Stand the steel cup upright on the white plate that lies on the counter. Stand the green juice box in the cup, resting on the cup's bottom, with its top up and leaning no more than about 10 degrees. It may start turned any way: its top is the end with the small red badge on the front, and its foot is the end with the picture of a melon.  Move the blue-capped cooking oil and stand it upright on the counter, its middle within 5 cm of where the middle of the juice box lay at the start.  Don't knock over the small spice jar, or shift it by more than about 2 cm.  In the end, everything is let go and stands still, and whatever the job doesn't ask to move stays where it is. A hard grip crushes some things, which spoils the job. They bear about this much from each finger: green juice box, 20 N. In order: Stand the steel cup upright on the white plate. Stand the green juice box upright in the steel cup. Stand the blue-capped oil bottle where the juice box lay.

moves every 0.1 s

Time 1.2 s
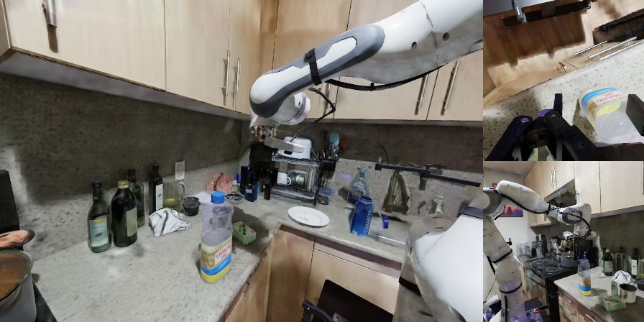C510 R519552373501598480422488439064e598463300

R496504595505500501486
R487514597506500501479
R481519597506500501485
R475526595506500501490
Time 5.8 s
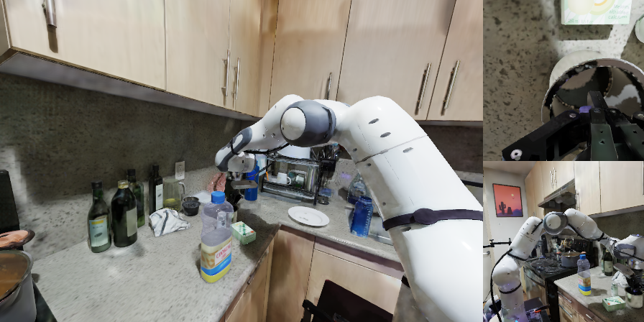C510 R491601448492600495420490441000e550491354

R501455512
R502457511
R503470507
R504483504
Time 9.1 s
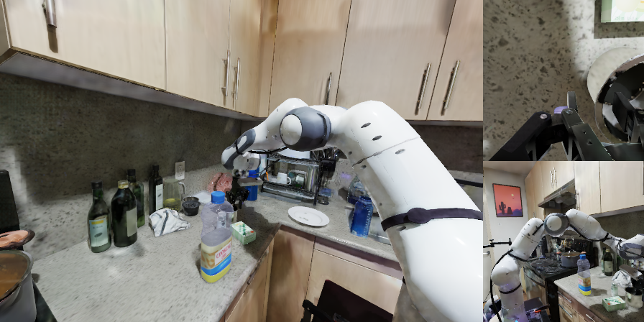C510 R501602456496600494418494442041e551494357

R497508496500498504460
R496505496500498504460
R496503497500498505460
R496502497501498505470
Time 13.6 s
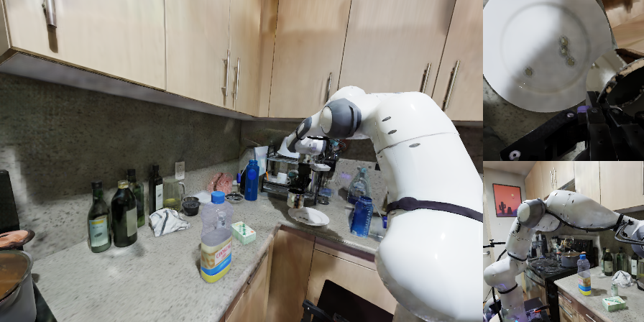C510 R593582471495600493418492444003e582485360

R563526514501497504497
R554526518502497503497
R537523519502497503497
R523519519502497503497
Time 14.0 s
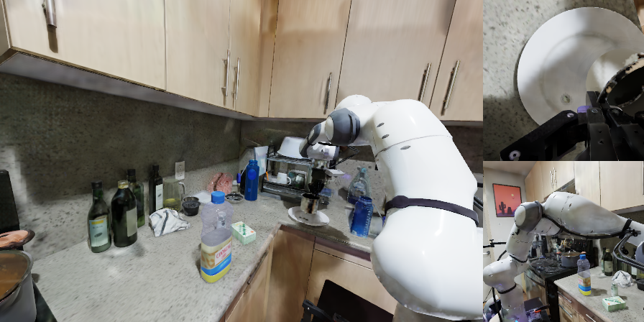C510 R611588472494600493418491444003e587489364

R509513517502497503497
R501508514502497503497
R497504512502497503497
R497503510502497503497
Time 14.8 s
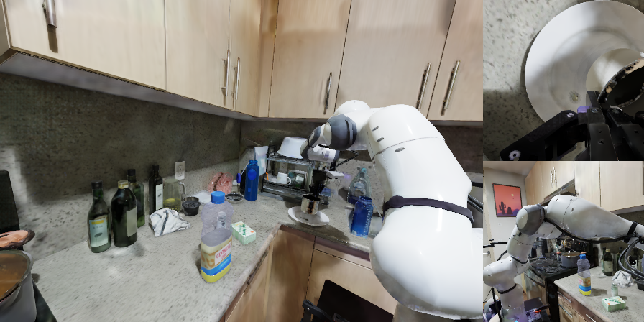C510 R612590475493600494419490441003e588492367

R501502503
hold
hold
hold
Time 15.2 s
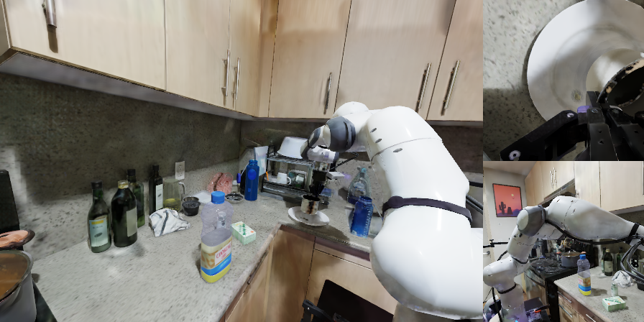C510 R612591476493600494420491441003e588494368

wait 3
R500505503
R502511507
R502518509
R503524511
R503524510
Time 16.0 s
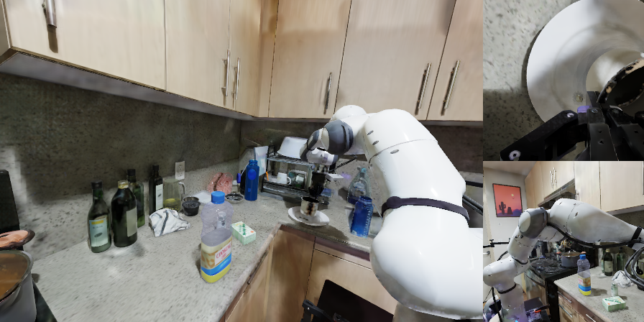C510 R612595477492599493420490441003e588496370

R503522509
R503517508
R503514508
R502510508
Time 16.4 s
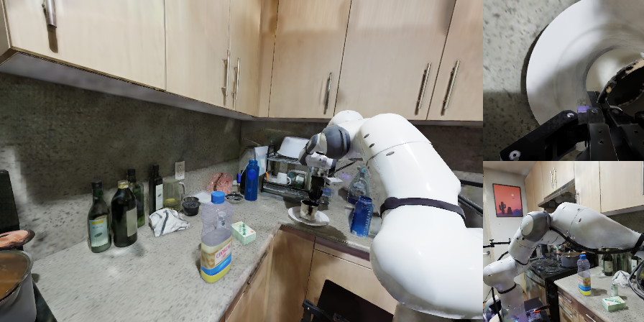C510 R613600477493599492420489441003e588499372

R502508507503500500497
R501506507503500500497
R501504507
R501503506
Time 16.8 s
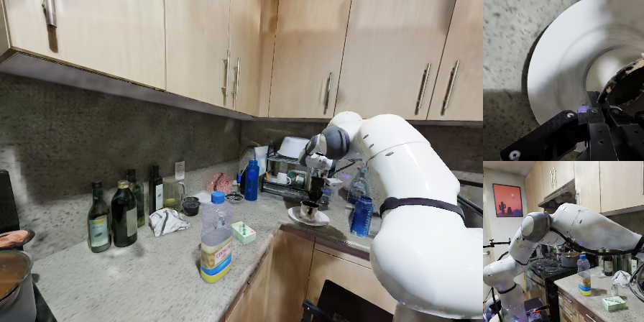C510 R613601478493599492420490441003e588499372

R501503506
R501503506
R500503504
R499502502
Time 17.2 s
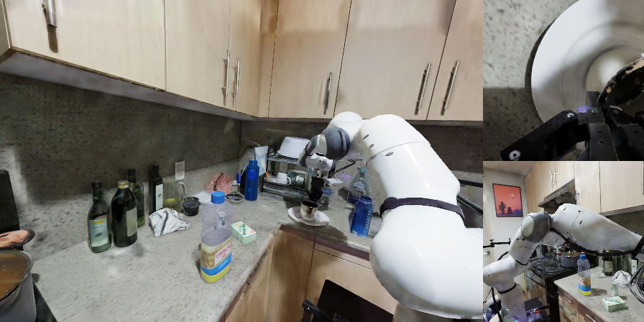C510 R613601479493600494420491441003e589499372

R499501501
hold
hold
hold
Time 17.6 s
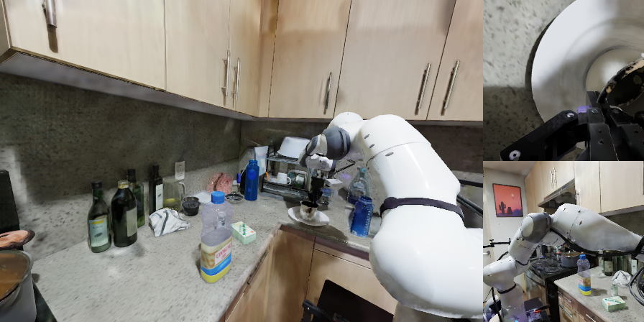C510 R613601479493600494420491441003e589500372

hold
R500500499500500500533
R500499499500500500533
R500499499500500500532
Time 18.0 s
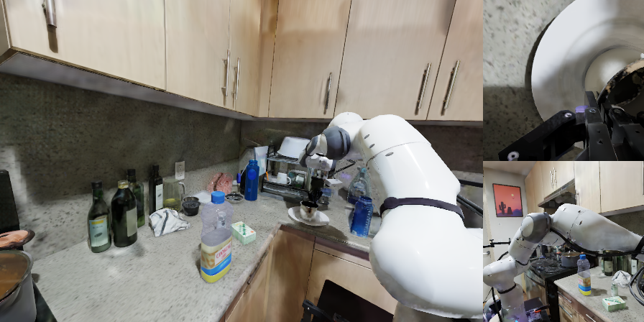C510 R613601479493600494420491441011e589500372

R500499499500500500529
R500490499500500500520
R500481499500500500511
R499469497
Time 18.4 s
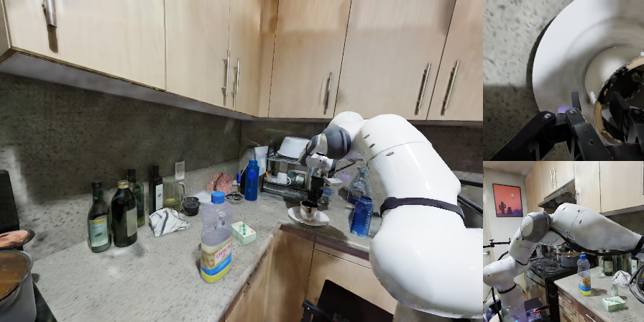C510 R613600480493600495420491441036e589499371

R498461495500500501500
R488459487500500501500
R479461480501501501500
R462469466502501501508
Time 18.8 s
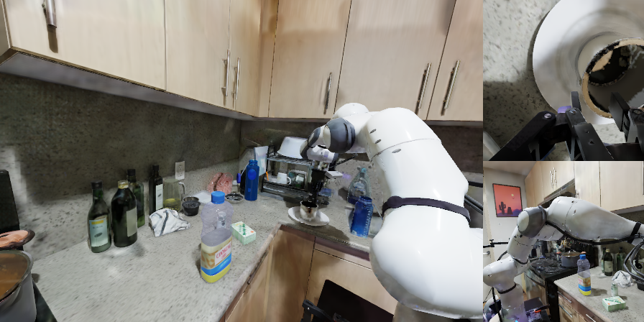C510 R610588480491600499420492440036e588493367

R446476453503501502508
R435485444505502502519
R429491437506503502512
R429497431506503502521
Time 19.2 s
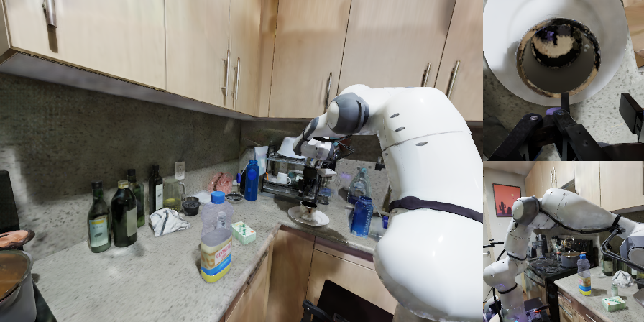C510 R591584471487599505421493439055e583481355

R430500428506503501512
R433502428506503501521
R435503429506503501514
R437505430507503501521
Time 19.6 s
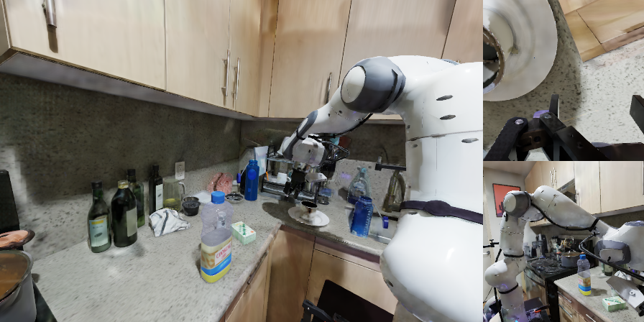C510 R568585455484598513420495440075e581471339

R438506432507503501515
R439507433507503502510
R439507435506503502505
R440507436506503502500
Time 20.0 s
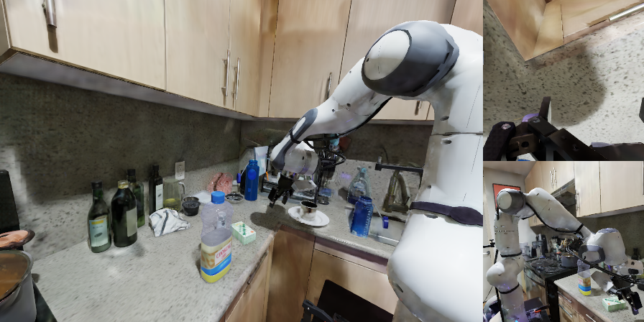C510 R547588438482596520420497440087e581466327

R441507438506503501500
R441507439506503501500
R442507441505503501500
R449506448504503502500
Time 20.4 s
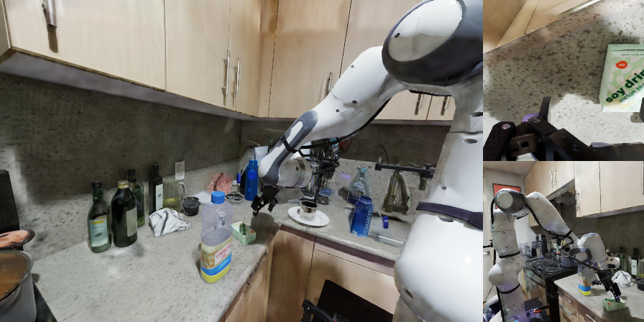C510 R527591422481595526420500440087e580464320

R457505455503503501500
R471503467501502501500
R481502476
R491500486
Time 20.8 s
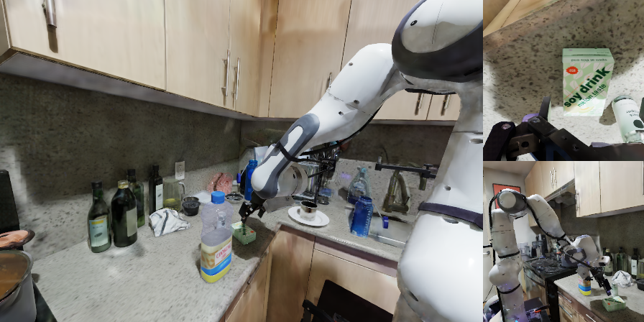C510 R517593412480594527420500440087e579464318

R498498492
R501498494
R502498495
R502498495
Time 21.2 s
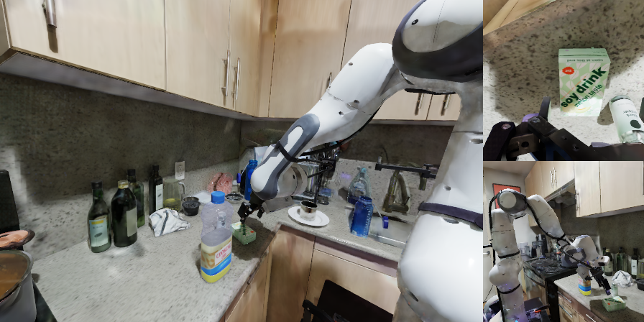C510 R516593412480594527420500441087e579464318

R502498495
R502498495
R501498496
R501499498
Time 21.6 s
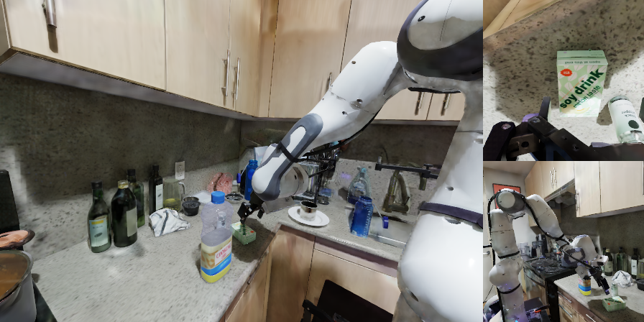C510 R516592410480594528419500442087e580464317

hold
hold
hold
hold
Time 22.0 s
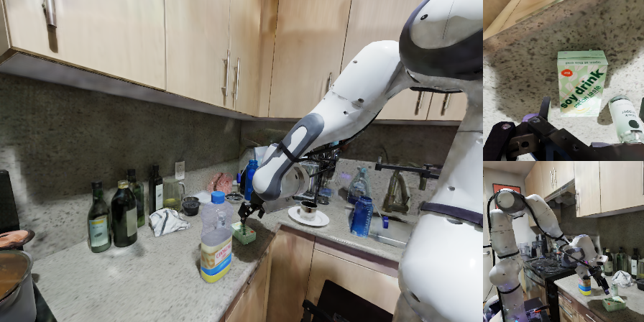C510 R516592410480594528418500442087e580464317

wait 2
R500509502500499500500
R500518504500497500500
R499533507500496500500
R497545510501495500500
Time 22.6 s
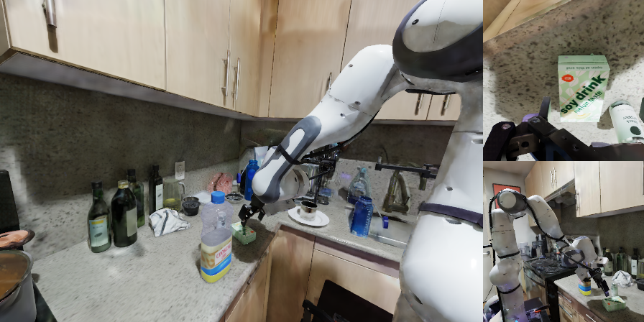C510 R517596410480594527419500441087e578465319

R495548511501496500500
R494547511
R493538511
R491529512
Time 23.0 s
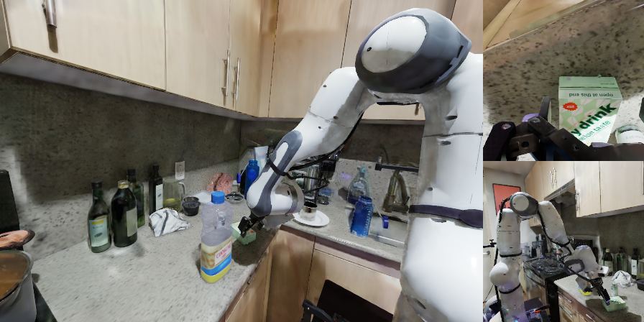C510 R517608411480594527421500439087e572468328

R492521512
R494516512
R495511511500500501471
R496507510500500501471
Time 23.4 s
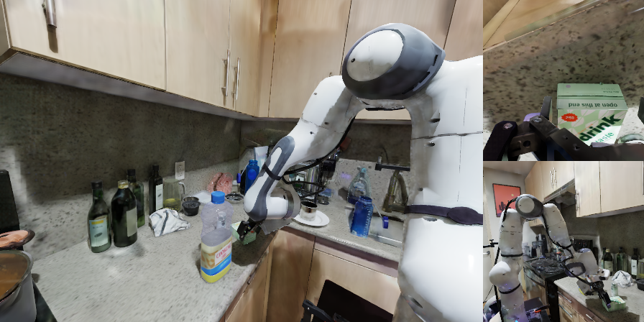C510 R516612411480594527421500439080e569470332

R496505509501500501473
R496504508501499501483
R496505508501499501492
R496505507
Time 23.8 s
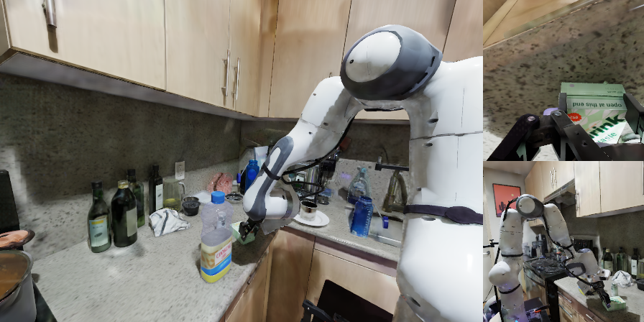C510 R516612412479594527421500439058e569470333

R497505507
R498505505
R498496504
R498486503
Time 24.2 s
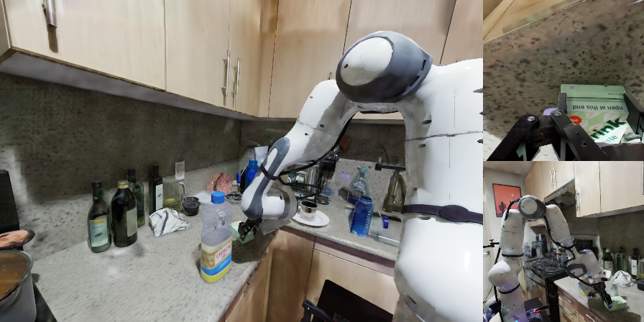C510 R515613414479594527421500438058e568471334

R498475503
R498466502
R498459500
R498455498
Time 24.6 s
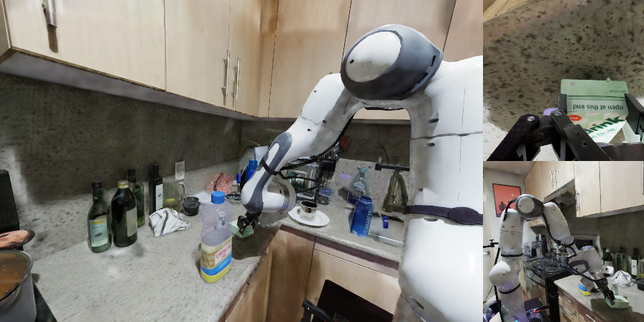C510 R513606418478593529422501437058e569469331

R499454496
R500455495498502499500
R501456494498502499500
R502457494498502499500
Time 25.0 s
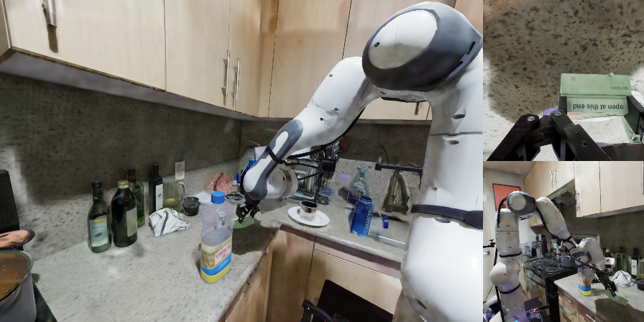C510 R511595419478593528422501437058e574466325

R502459494498502499500
R503462495498502499500
R504472494498502499500
R505482493498502498500
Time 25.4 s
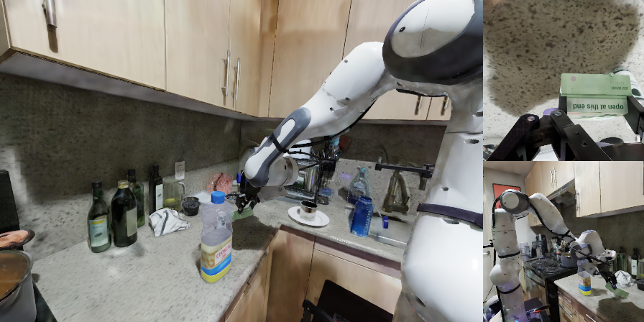C510 R510585420477593528422500437058e577465320

R506490492498502498500
R506494492498502498500
R506495492498502498500
R506495492498502498500
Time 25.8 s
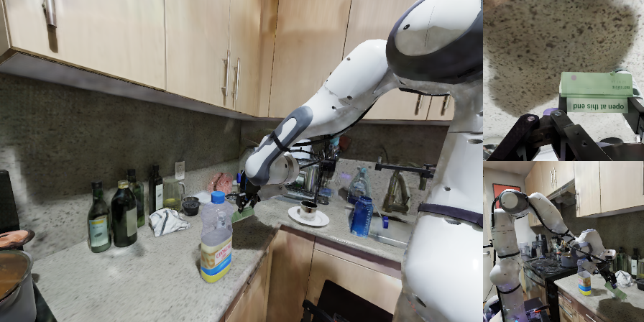C510 R511585419478594528422500437058e578464319

R505495493
R503495495
R502497496
R502500497
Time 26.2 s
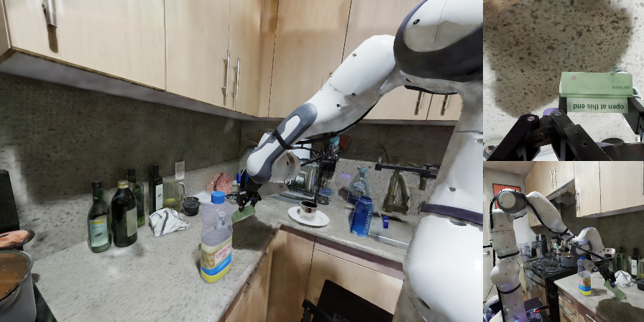C510 R511583419479594527421500438058e579464318

R502502497
R502503498
R501502498
hold
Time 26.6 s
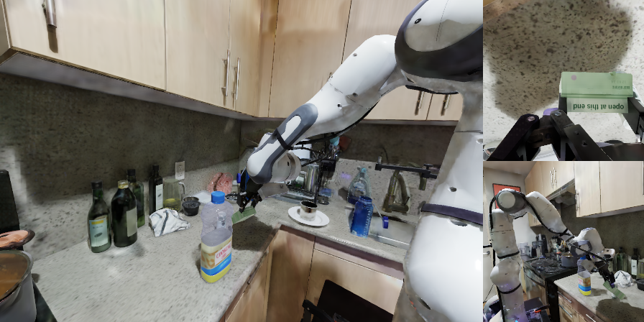C510 R512584418480594526421500439058e580464318

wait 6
R506498507
R512495514500499499500
R526489527498498496500
R536483538496497494500
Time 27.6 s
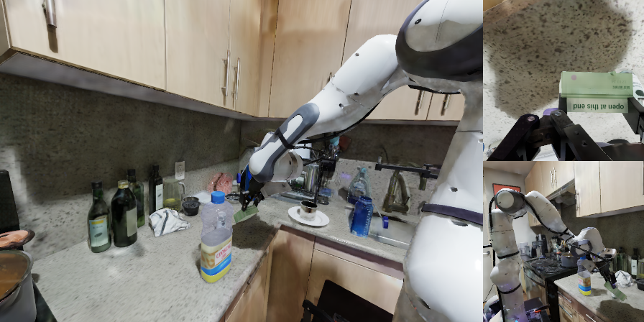C510 R516582421481594526421501439058e581464318

R546476550493495490500
R550471558491493488500
R552469563489491485500
R550471566487490484500
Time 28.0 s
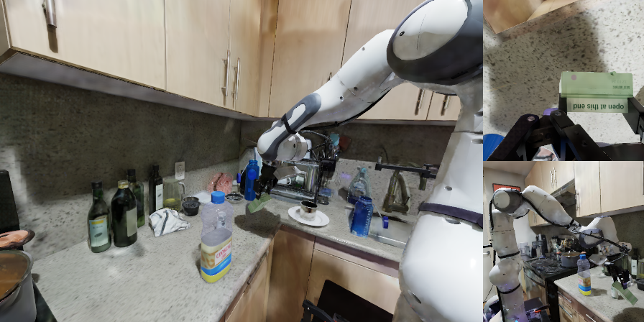C510 R532572434490598518424505436058e582465321

R549475567486490483500
R549478568484489482500
R551482567483488481500
R553484566482488481500
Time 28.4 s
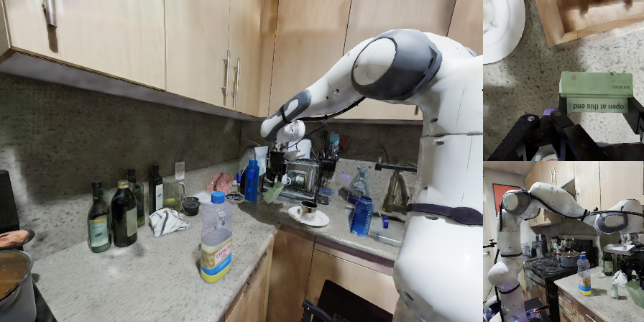C510 R548563448504600507429508430058e578468331

R557489563481488482500
R559493561481488483500
R564500555481489484500
R567505550482489486500
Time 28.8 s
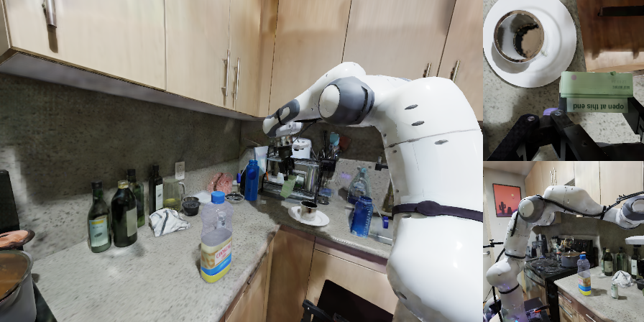C510 R571557463524596490438507422058e573480351

R570513542483490488500
R571519536485491490500
R564523527487493493500
R557524520490494495500
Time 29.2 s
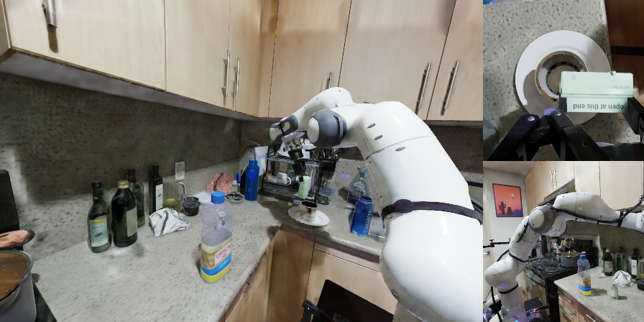C510 R591560470535592480442504419058e574491365

R540521514492494497500
R527517509494495499500
R511512506495495500500
R502509505496496501500
